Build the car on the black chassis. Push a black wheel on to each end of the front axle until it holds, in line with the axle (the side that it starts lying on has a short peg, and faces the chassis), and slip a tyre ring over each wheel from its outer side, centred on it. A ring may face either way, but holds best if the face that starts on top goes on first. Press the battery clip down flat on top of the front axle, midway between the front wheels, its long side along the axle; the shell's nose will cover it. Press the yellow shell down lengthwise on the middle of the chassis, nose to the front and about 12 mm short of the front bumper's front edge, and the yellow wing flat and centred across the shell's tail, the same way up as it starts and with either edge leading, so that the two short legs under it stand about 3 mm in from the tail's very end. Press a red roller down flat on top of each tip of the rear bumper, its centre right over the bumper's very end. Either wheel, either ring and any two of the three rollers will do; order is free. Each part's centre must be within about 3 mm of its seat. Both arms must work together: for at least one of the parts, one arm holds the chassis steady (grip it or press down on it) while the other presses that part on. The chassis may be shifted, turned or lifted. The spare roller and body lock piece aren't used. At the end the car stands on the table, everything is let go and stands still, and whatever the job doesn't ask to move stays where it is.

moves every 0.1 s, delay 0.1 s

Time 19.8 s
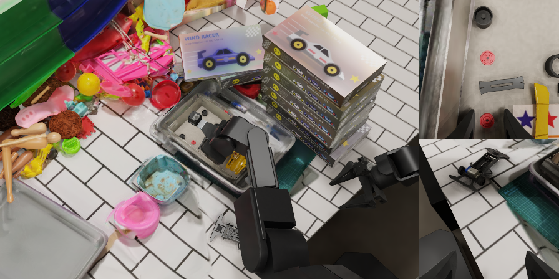C559 R571761367420557482479500598059e686745380 L497784411466590526554497584025e522737326

L501502499
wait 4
L500501500
hold
hold
L500501500500500500474
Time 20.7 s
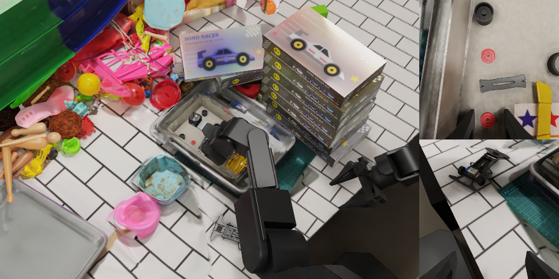C559 R571761367420557482479500598059e686745380 L497785410466591525554497584025e523738325

L500501500500500500474
L501501500500500500487
L501501499500500500489
L501501500500500500489
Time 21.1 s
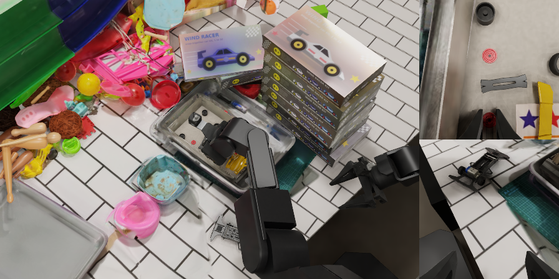C559 R571761367420557482479500598059e686745380 L497785410466590525554497584011e523738326

L501501500500500500489
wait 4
L499499500
L498498501
L497496503
L497494504
L495490503
L494487503
L494481505
L495475506e487486504
L495464505502501503490e482484501
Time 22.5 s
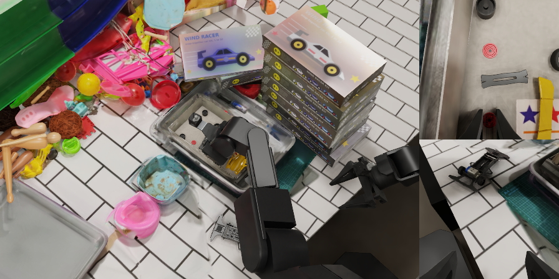C559 R571761367420557482479500598059e686745380 L498785410469592523553497585011e522737325

L492452505503502504490
L498447497505509505490
L508447488505516505490
L513462479505517505490
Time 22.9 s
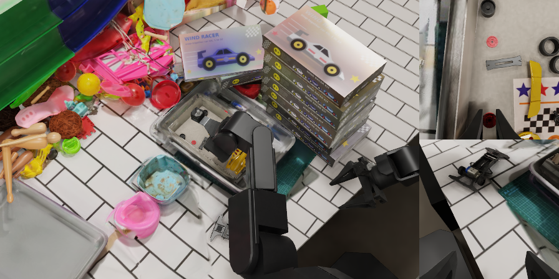C559 R571761367420557482479500598059e686745380 L500774406470593523558498581011e516735322

L519479475505515504490
L526492474503515501490e480500471
L525492474502515501490e478495473
L517486474502515504490
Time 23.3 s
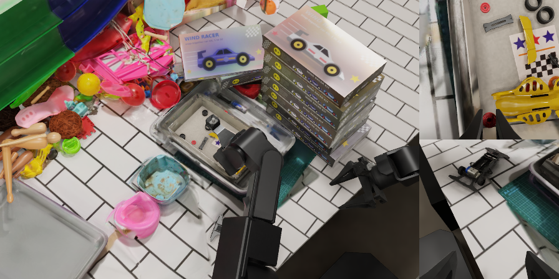C559 R571761367420557482479500598059e686745380 L508770395475592531573497568011e507737309

L518484477504514503490
L524492473502514502490
L525494471501515501490e482490476
L522491472502514502490e479485479
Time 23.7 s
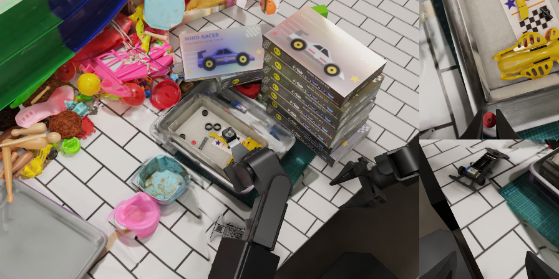C559 R571761367420557482479500598059e686745380 L516769384480591536584497554011e502737299

L518488472502514503490
L518483477504515503490
L521487475503514501490
L524495470501514500490e486487481
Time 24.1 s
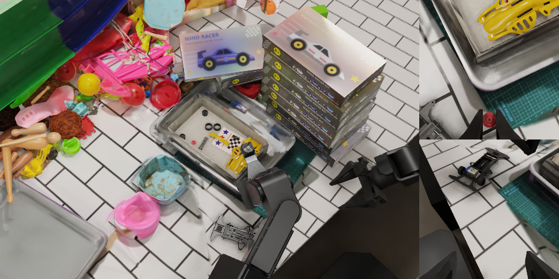C559 R571761367420557482479500598059e686745380 L524767373485591539593499538011e496734290

L524496469501515501490e485485483
L520492471502515503490
L515492480504512502490
L514499483503511501490
